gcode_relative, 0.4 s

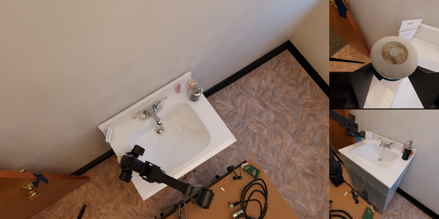R 399 254 79, 62 40 -68, 54 -84 0, 58. Camera 195 135 1475, 22 -14 -96, -54 -84 0

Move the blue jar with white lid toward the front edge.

G91 G1 X-105.8 Y-7.2 Z-13.7 A0.0 B0.0 C8.3 S38.4
